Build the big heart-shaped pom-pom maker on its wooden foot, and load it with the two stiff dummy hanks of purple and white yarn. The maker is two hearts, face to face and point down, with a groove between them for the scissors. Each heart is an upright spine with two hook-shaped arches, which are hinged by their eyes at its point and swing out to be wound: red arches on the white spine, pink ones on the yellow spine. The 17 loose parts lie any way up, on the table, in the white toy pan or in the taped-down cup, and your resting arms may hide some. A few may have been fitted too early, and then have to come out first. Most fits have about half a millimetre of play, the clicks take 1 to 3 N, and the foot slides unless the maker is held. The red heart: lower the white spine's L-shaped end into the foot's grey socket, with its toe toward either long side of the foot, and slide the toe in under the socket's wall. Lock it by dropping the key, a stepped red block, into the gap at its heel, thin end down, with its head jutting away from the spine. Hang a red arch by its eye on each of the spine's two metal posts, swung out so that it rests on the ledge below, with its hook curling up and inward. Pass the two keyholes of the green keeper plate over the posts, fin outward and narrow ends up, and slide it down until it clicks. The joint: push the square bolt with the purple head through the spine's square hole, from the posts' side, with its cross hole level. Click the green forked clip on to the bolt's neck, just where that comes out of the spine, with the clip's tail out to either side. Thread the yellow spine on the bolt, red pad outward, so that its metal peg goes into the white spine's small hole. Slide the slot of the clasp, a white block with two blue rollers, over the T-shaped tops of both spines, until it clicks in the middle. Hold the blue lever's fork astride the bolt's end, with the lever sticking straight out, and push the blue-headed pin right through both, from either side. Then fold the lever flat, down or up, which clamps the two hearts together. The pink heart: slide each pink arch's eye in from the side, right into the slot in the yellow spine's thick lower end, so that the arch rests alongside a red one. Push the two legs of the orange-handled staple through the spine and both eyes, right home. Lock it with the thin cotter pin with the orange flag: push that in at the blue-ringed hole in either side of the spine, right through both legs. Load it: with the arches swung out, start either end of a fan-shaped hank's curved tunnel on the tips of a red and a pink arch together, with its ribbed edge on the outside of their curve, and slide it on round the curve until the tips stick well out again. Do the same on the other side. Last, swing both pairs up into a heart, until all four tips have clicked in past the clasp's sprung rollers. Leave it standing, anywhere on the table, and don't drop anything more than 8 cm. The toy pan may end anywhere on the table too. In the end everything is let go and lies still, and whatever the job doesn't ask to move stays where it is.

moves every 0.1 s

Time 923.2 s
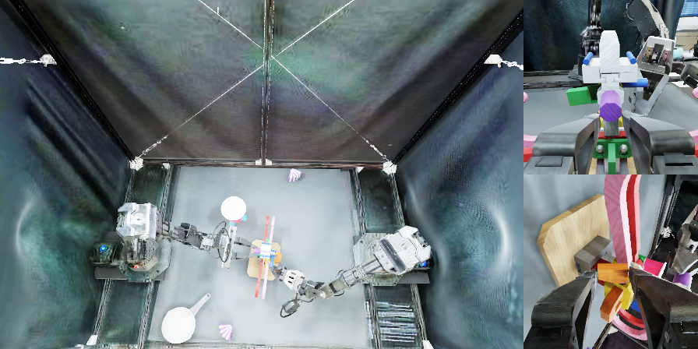C564 R514793294425554538445417509029 L502778305599503483517499599019

R503501501501500500520
R503501500500500500520 L500500497
R502502499500500500516 L500500497
R503507492 L500499497
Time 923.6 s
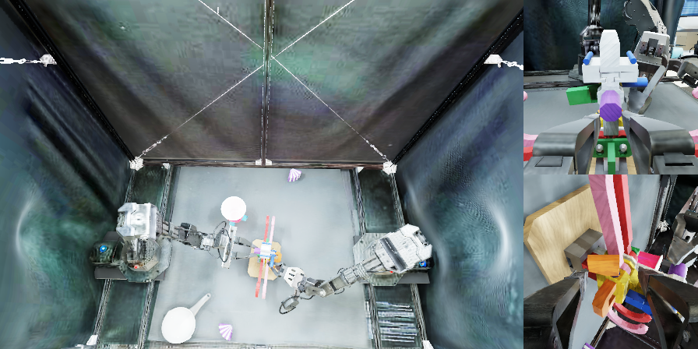C564 R514791296425552541447416510048 L502778305599503483517499599019

R503508490499498498500 L500498497
R503508490499497497500 L500499497
R503508490499497498500 L500499497
R503508490500498498500 L500499497
R504508491499498498500 L500498497
R504508489499497497500 L500499497
R503508490499498498500 L500499497
R503508490499497498500 L500498497
R503508490499497498500 L500499497
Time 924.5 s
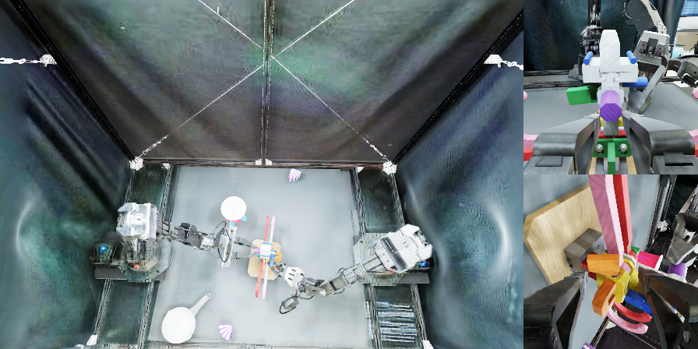C564 R514791297425552541447416509048 L502778305599503483517499599019

R503508490499498497500 L500498497
R503508489499498497500 L500498497
R503508489499498498500 L500498497
R502508487499497498500 L500498497
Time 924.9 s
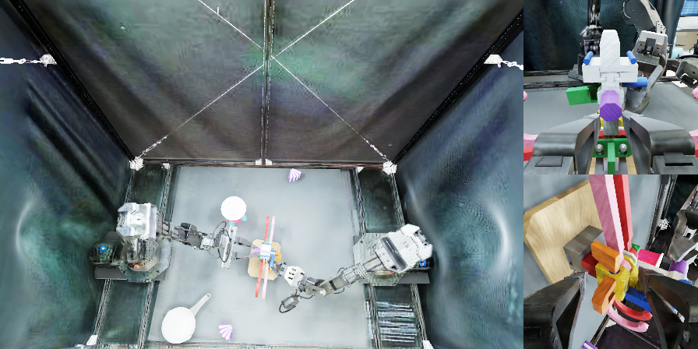C564 R514791297425552542447416510048 L502778305599503483517499599019

R503509487499497498500 L500498497
R503509486499497497500 L500499498
R502509487498497498500 L500498498
R502509487498497498500
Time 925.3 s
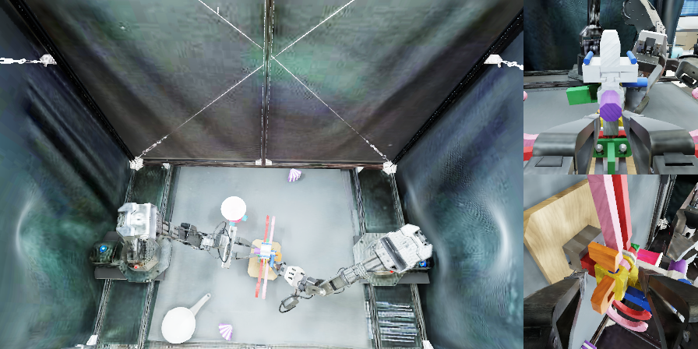C564 R514791298425551542447416510048 L502778305598503483517499599019

R502509486499496498500 L500498498
R503510487499497497500 L500498498
R503511486498497497500 L500499498
R503510486499497497500
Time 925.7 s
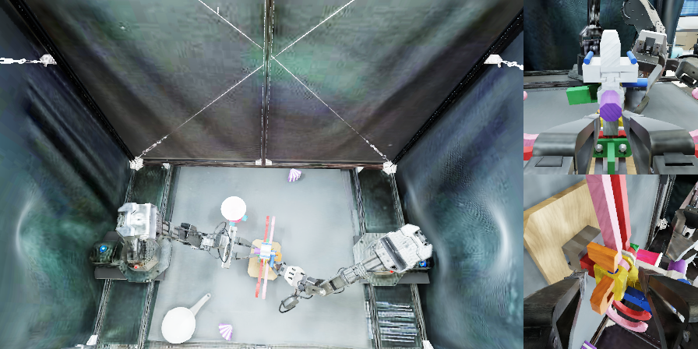C564 R514791298425551542447415510048 L502778305598503483517499599019

R514501480499497497500
R525494474499497497500
R531487473499497498513
R533485477499499498513
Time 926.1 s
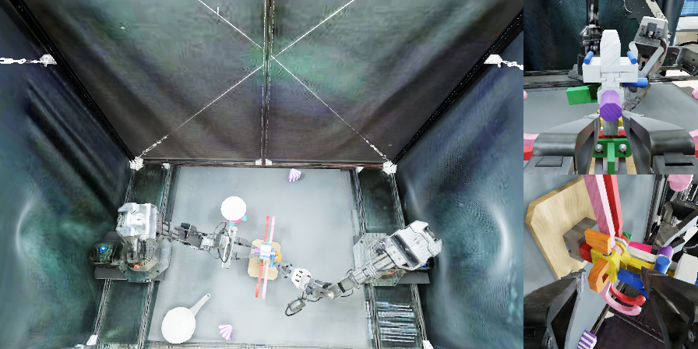C564 R521784295425551543448415510056 L502778305599503483517499599019

R530481500501506497508
R528478519503512496500
R526485527503514494500
R523492527501514492500
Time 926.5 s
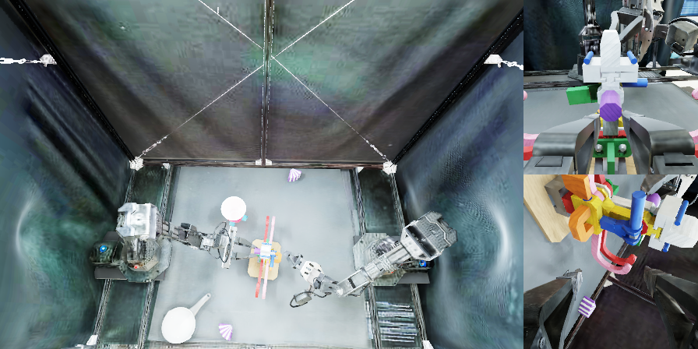C564 R529775303433550555449415514060 L502778305598503483517500599019

R518497520500511493500
R517500518499511492500
R518501519499511490500
R514503513499508491500
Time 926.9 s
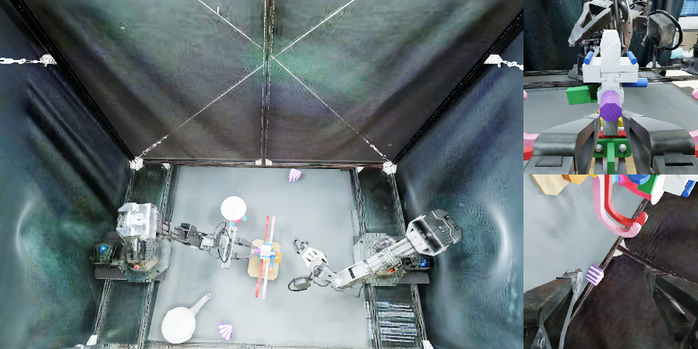C564 R537771317451554568445420524060 L502778305598503483517500599019

R515506513498508489500
R517507515497509487500
R511507509497506491500
R512508509495507490500
